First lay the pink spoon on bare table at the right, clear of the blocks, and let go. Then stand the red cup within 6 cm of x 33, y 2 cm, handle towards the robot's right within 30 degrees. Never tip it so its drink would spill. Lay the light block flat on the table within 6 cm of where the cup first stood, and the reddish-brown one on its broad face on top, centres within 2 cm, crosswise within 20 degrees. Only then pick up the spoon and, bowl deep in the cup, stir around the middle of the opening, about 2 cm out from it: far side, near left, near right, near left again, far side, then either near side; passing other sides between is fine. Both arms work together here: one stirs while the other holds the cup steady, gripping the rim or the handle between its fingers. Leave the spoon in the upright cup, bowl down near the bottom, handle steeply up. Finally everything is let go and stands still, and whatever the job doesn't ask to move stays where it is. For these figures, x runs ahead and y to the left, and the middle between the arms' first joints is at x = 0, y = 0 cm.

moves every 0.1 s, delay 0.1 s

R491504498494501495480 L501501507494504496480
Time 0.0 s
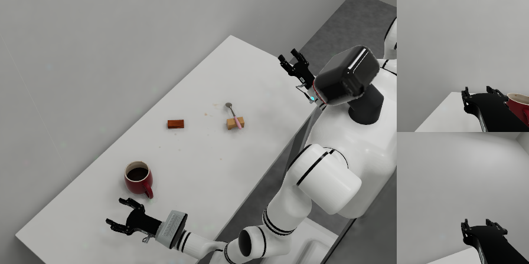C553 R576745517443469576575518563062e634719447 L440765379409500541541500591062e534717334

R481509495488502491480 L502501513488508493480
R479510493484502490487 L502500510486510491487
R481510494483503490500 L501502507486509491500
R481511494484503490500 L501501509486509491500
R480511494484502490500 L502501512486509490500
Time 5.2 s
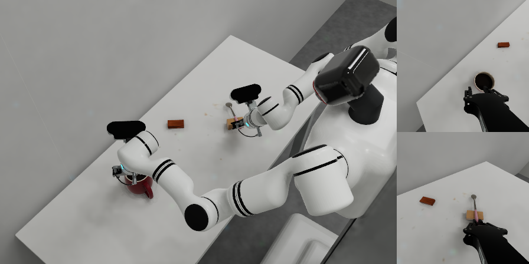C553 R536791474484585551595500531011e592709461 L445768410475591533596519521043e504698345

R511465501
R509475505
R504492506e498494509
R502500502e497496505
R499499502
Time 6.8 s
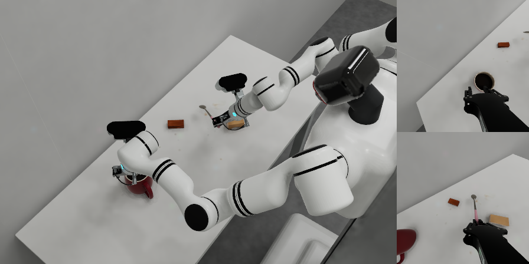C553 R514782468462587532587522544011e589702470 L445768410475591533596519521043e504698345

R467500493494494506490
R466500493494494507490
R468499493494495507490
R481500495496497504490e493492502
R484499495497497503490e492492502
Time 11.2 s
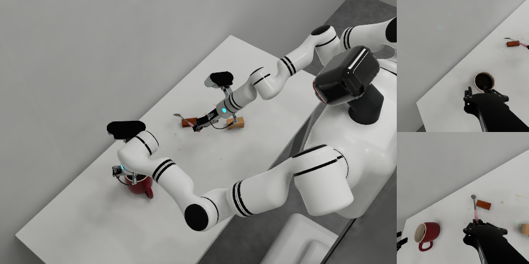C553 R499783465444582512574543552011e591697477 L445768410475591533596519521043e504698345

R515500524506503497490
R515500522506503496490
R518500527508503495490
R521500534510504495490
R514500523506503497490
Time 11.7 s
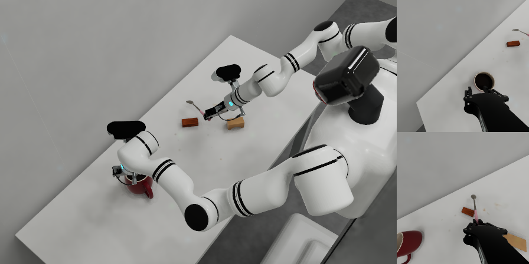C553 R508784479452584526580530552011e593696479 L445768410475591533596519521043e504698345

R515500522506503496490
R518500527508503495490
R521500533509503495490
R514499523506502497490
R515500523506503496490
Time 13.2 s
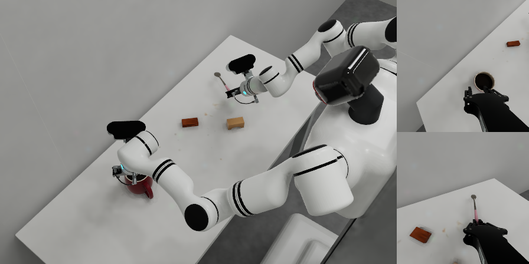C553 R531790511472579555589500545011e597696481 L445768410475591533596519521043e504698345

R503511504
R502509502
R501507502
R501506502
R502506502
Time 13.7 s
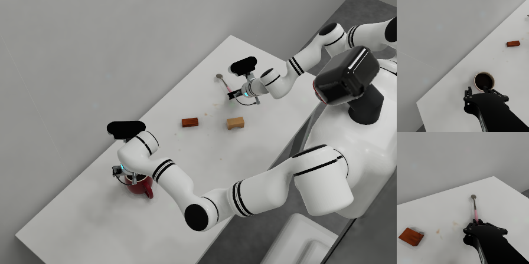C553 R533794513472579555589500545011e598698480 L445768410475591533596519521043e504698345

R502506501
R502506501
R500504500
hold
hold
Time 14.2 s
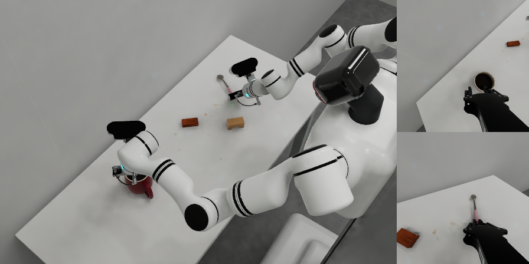C553 R534797515472579555589500545011e598699479 L445768410475591533596519521043e504698345

hold
hold
R499500499500500500518
R500500500500500500518
R500499500500500500515
hold
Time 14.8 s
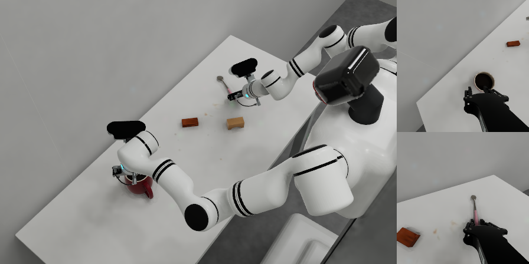C553 R533797514472579555589500545026e598699479 L445768410475591533596519521043e504698345

hold
R501500502
hold
R502486496 L498504508500500500490
R504472491 L496508516500500500490
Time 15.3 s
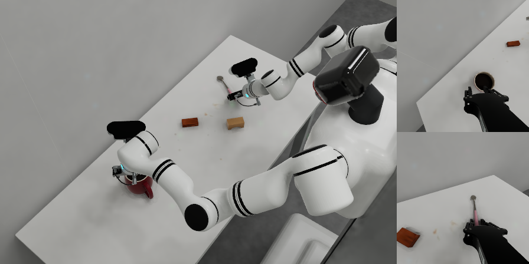C553 R533797514472579555589500545028e598699479 L445768410475591533596519521043e504698345

R506465492 L496510523500501500493
R505478498 L496515519
R502492502 L495520515
L496522510
L497519509
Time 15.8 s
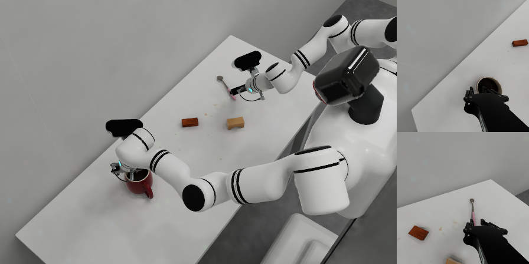C553 R535786511472579555589500546028e601695484 L442776417475591532596519520033e503695355

L498515506
L500508505501500500468
L501502504501500500468
L501500503501500500480
L500500502501500500494
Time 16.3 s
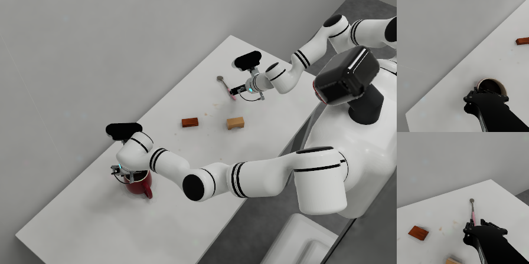C553 R535786511472579555589500545028e601695485 L441781418475591532596519520007e503694359

L500500502500500500494
L500500502500500500494
L501495501
L501491501
L499490499
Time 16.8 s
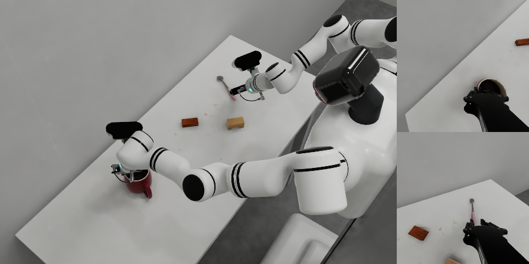C553 R535786511472579555589500545028e601695485 L442780419475591533596519520007e503694359

L497490499
L497491499
L498492499
L498492499
L497492499
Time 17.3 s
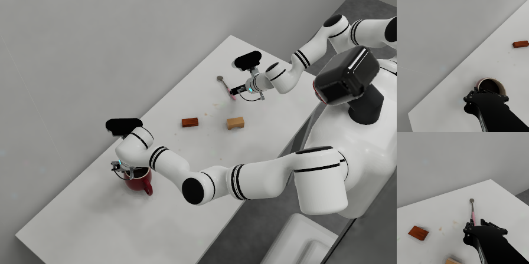C553 R535786511472579555589500545028e601695485 L442777419475591533596519520006e503694358

L497495499
L498497499
L498498500
L498498500
L498498500
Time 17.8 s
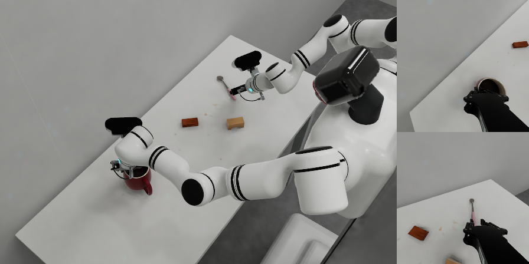C553 R535786511472579555589500545028e601695485 L442776419475591532596519520006e502694357

L498497501
L498498501
hold
hold
hold
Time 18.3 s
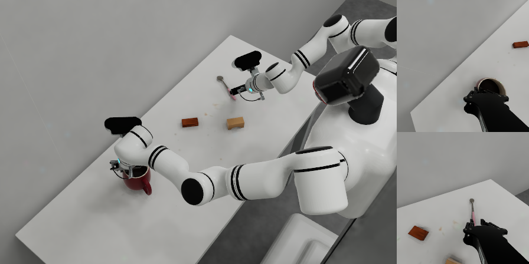C553 R535786511472579555589500545028e601695485 L442775419475591532596519520006e503694357

hold
R501500495500494499518 L514499500501491500495
R503499490500487499518 L527500499500483500495
R504499489500484499512 L539504499499483500495
R505499491500485499500 L539505497499483499495
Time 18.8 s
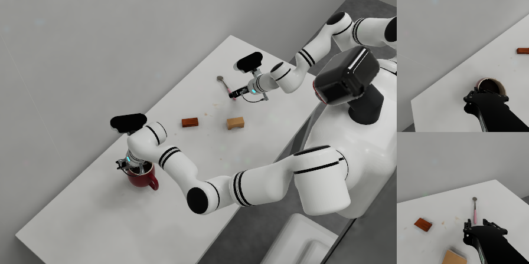C553 R535786508466579551583500555044e604693487 L447774419469591529591519537006e506699354

R504498491500485499500 L538503499500483500495
R504498491500485499500 L537504499499482500495
R504498491500485499500 L538504499499482499495e511508505
R505499490500485499500 L538502500500482499495e507503506
R505499490500485499500 L534500498499482500495
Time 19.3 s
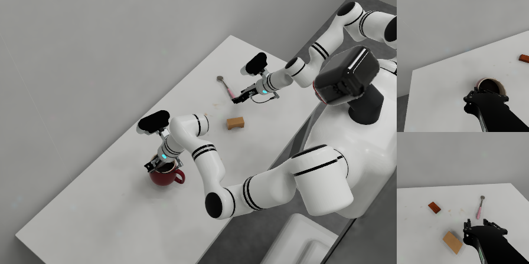C553 R537785502455580539565499576046e612688492 L466775418462591516573518566006e516707356

R505499490500485499500 L532499499499482501495
R504498490500485499500 L538500502500482500495
R505499490500485499500 L538500502500482500495e504496518
R504499490500485499500 L535499500499482500495
R505499489500485499500 L534499499499482500495
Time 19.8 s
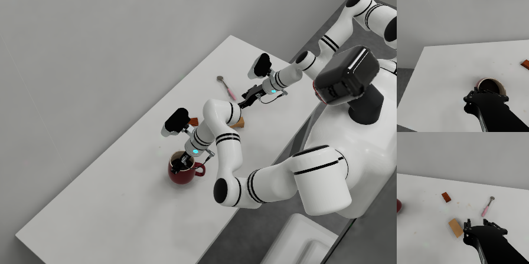C553 R539785496448581526543499590046e617682495 L483775417459591502545518588006e521708363

R504498489500484499500 L535499500499482500495
R504498489500484499500 L536500500499482500495
R504498490500485499500 L536499500499482500495
R504498490500485499500 L536499499498483500495
R503499490500485499500 L533498499498483501495
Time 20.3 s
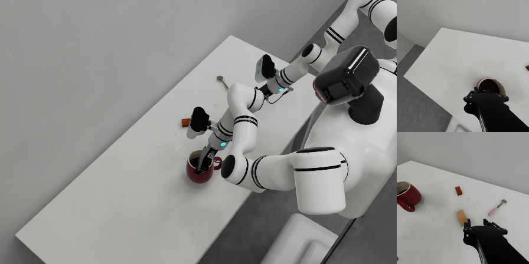C553 R541784489444583510517500599046e620676498 L500775416462592488511518598006e525704375

R503499491500485499500 L531498499499483501495
R502499495501490499500 L518498500499490501495
R502498495501492500500 L514502499499493501495
R502499493500490500500 L515505499499491501495
R503500493500490499500 L516505499499492500495
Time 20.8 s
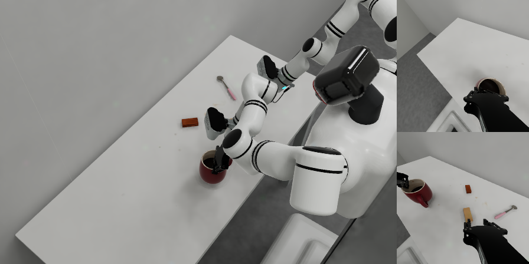C553 R543784485444583499497500600046e619672499 L513776416466591478487519597006e526697385

R502500498501494499500 L507502500500496501495
R500499497500495500500 L505504499499497500495
R502500497500495500500 L505506498499496500495e502492508
R502500497501495500500 L505506499500497501495
R501500497501496500500 L502504499500497501495
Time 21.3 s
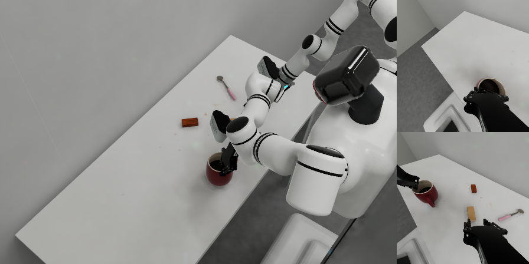C553 R544783483445583493487500599046e618670499 L518779416468591475479519596006e527692389

R501500498500496499500 L502504498
R501500498500495499500 L504505498499498501495
R500499499500496500500 L504505498499497501495e504491508
R501500498500497500500 L503504500
L502502502
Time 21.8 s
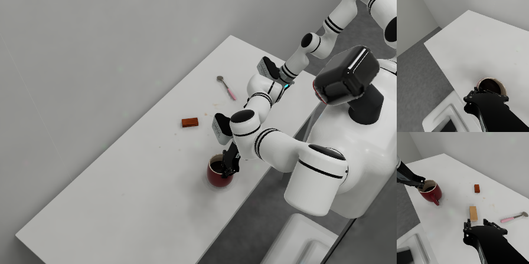C553 R544783481446584489481501598046e617669499 L519781415468591473474520595006e528689392

L501502501
L501502501
L501502500
L501502500
L501502500
L501501500
L502501500
L501501500
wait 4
L501501500500500500523
L501501500500500500523
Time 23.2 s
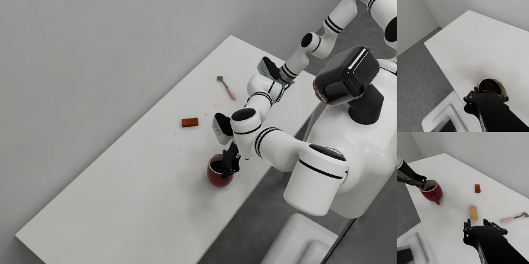C553 R544783481447584489480500598046e617669499 L519781416468591473474519595008e528689392

L501500499500500500518
L499499498
L498499498
L498499499
hold
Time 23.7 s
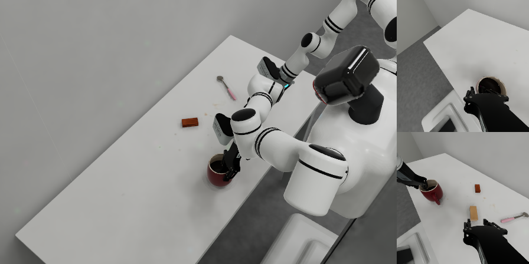C553 R544783481447584489480500598046e617669499 L520781416469591473474519595027e528689392

R495504499 L501485503500501500521
R490508498 L503471507500502500521
R488509495 L503468510500502500513
R488512494499501500500 L498478509501509500500
R487514495 L494487508502516501500e484485499
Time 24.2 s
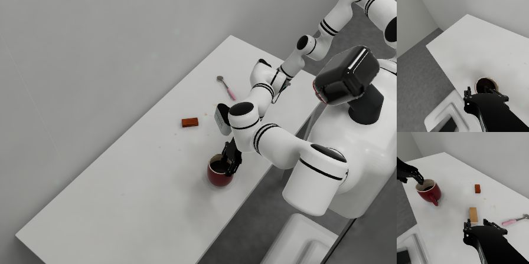C553 R541786482447584489480500598046e614672498 L521772418468591474478519596047e526685393

R490515494 L491492505502518501500e481486496
R493514494 L492493507503519500500
R495512495 L492495507503520500500
R496510496 L491496506502520500500
R497506497 L491496506502519500500
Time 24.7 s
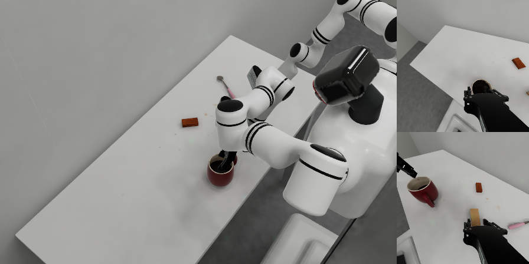C553 R537793481447584490480500598046e610678496 L517768421460591490511516598047e517680391

R499504497 L491495506503519501500
R499502497500500500460 L492495505503520501500e482486490
R499501497500501500460 L492496505502520500500e481485489
R499500498500500500467 L491495507502520500500
R500500498499500500472 L491495506503519500500
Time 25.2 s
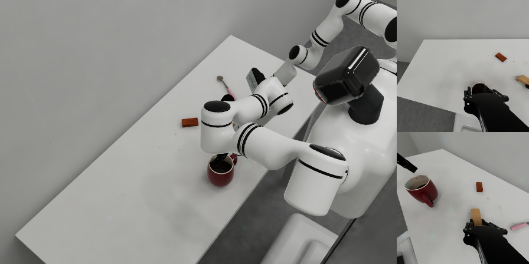C553 R536794480447584490480499598029e609680495 L513766424459591508546513588047e509675386

R500500499499500500472 L491495505503519500500
R500500499500501500472 L491495505503519501500
R498492498 L492495505502517501500
R497486496 L494496504502514500500
R496484499 L494497503502512500500
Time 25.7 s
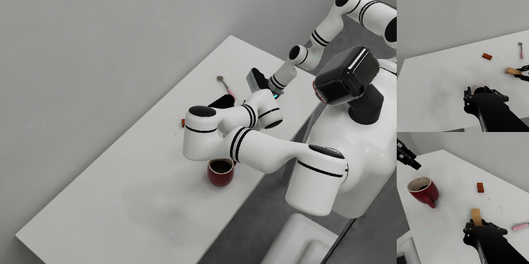C553 R536792479447584489481500598029e609678496 L509764426463590525572511568047e501670378

R498491502 L496498501501507500500
R498492502 L498498501501505499500
R499492501 L499499502501506499500
R498491500 L498499501501505500500
R499493501 L498499501501505500500
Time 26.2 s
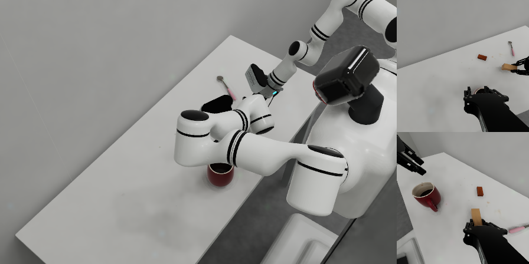C553 R535787478447584489481500598029e607673497 L507763427467589531581510558047e497667373

R499493501 L499499501500506500500
R499493501 L498499501500505500500
R499493500 L499499502501505500500
R499496501 L500499501501503500500
R500499502
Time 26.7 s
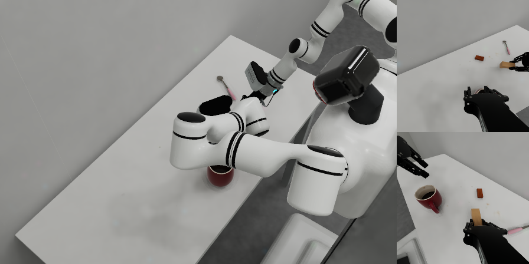C553 R534784477447584489481500598029e606670497 L506762428469589535586510551047e495665370

R500500502
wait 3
R492494493500495500490 L497498502501508500500
R484489485500490500490 L494496504501517500500
R477485480500487501490 L489495504502519501500
R478486478499486500490 L489494505503518501500
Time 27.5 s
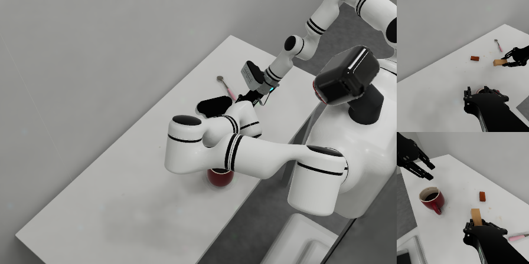C553 R530782475448584485472499596029e601667496 L506761429475588540593510535047e493662365

R479486478499487500490 L490495504502518500500
R479486478500487501490 L489494505502518500500
R480487477500487500490 L488493505503518501500
R480487478500487500490 L489493506503519501500
R479486477500486500490 L489493506502519501500
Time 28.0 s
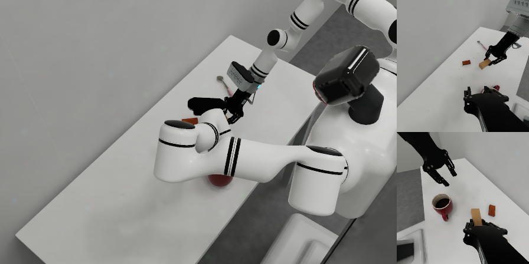C553 R520775465452584474452500588029e589661491 L502760431491586550599510500047e490653357

R480488477499486500490 L489492508503518501500
R480488477499486500490e482500487 L491490510503519500500
R481488477500487500490 L492491509503520500500
R489493485500492500490 L495490511503512501500
R491494486500493500490 L500494508502511501500
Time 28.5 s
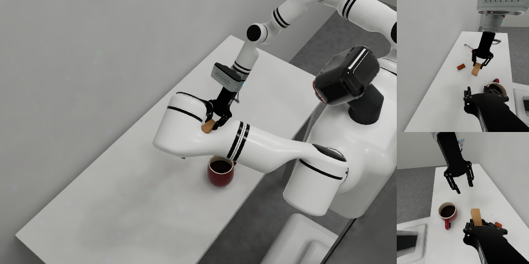C553 R510768456459584464434500575029e580659485 L497757433507585553594511469047e493642362

R490493486500492499490 L499497505501513500500
R488492485500491500490 L496497506502513501500
R494497490500494500490 L501497505502508500500
R496498491499496500490 L501499502500506500500e503501508
R495496491499496500490 L499500501500506500500e504502510
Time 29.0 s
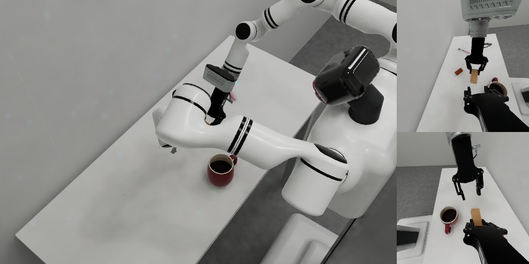C553 R505765451463584460427500568029e575660480 L496755435516584553588513454047e495641367

R495496491500495500490 L499498505501507500500
R496497492500496500490 L500498504501506500500
R496497492500496500490 L500499503501505501500
R496497493500496500490 L500499502501505501500
R496498493500496500490 L500500502500505500500
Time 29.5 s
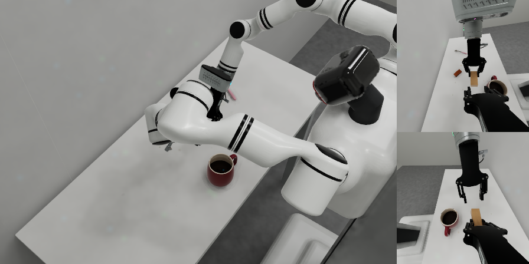C553 R503764449465584458423500564029e573661478 L495755435520583552583514446047e496642369

R497499493500497500490 L500500501500504500500
R499499494
R500500496
R501500498
R501500498
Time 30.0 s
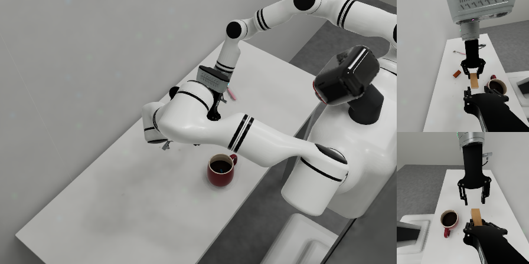C553 R501763447466584457421499561029e571662476 L494754436522583551581514442047e496643370

hold
hold
hold
L503509507
L506517513
L509521515500501499500
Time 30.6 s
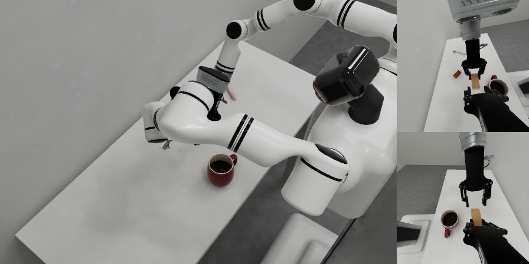C553 R501763447466584457421500561029e571662476 L495755437522583551580515442047e496644371

L508521515
L506513509
L505506503500500499460
L500501501500500500460
L500500501500500500465
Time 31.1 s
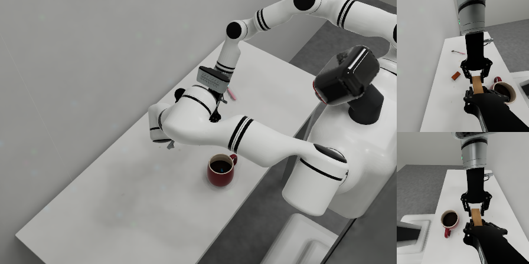C553 R501763447466584457421499561029e571662476 L498763442523583551579514441033e497652375

L499499501500500500471
L499499500500500500471
L500500500500500500471
R500500500499500499518 L500500500
R500500500499500499518
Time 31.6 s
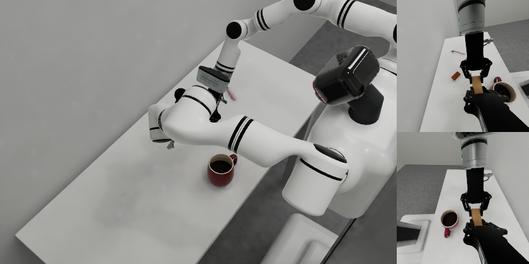C553 R501763447467584457421500561029e571662476 L498763442524583551579514441030e497652375

R500501499500500500516
hold
R499500502
R499499503
hold
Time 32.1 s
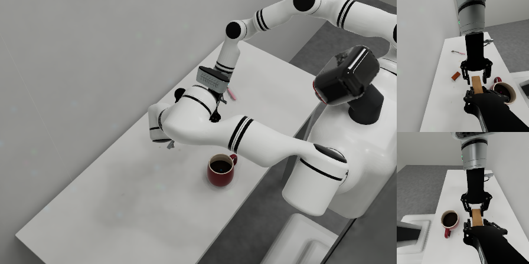C553 R501763447467584457421500561046e571662476 L498763442524583551579514441030e497652376

R503493504
R505488506
R504486509
R503489507
R502491506
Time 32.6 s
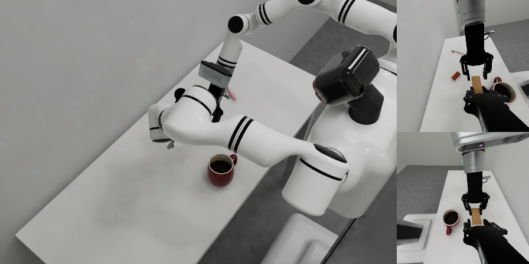C553 R503759449467584457420500561046e573658478 L498763442523583551579514441030e497652376

R502493505
R502494504
R502494503
R502494503
R503495503
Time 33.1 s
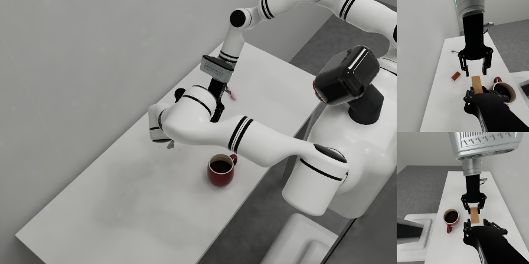C553 R504755451467584457421500561046e574655479 L498763442523583551579514441030e497652376

R502497502
hold
hold
hold
R500507507500506500500 L489506492500494500490
R500514514500511501500 L478512484500489500490
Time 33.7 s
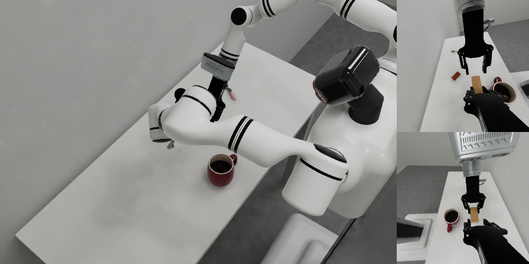C553 R504755451466584457421500562046e575654480 L497763442523583551580514442030e497652375

R501518519501513502500 L471516479499487500490
R500517519501514502500 L472515479499487500490
R499517518500514501500 L472515480500486500490
R500517518500513501500 L472515479500486499490
R501518517500513502500 L472516478500486499490
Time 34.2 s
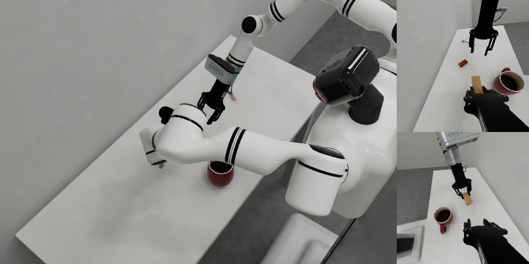C553 R504763460455583467437497578046e579657484 L484771432511584554590514460030e493657367

R501518516500513502500 L471515480500487500490
R500518517500514501500 L472515479500487500490
R499518516500514501500 L472515480500486500490
R501519514500513501500 L473516479500486500490
R501518515500513501500 L472516479500487500490
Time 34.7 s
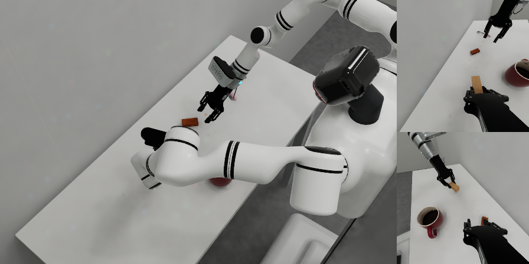C553 R504772469447582479457495590046e583662487 L470778422499584555597514481030e491664359

R501518515500513502500 L477518480500488499490
R500518513500512502500 L482518484500490499490
R502517511500511501500 L487516488500492499490
R500512508500508500500 L491512492500495499490
R500510507500507500500 L496511496500497499490
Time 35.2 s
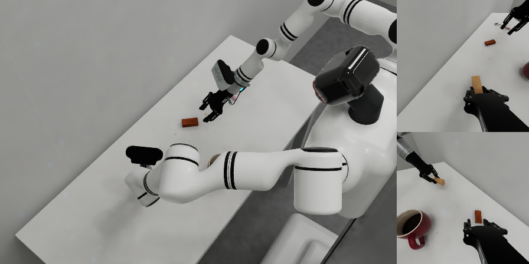C553 R504779477441581492477493597046e585670488 L458786413489584553599514499030e491672355

R500510507500507501500 L499512498
R501509506499506501500 L501511499
R501508505500505501500 L501510499500499499490
R500506504500504500500 L501508500
R501506502500504500500 L501507499
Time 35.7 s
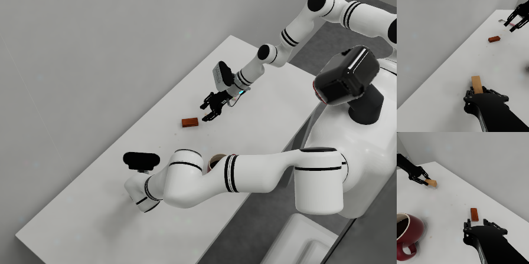C553 R504783481440580498487493599046e586674487 L457791412488584553599513502030e493677356

R500506503500504500500 L501507499500499500490
R501506503500504500500 L501507499
R500505502 L500506500
R501503500 L500503501
R500502498 L502502501
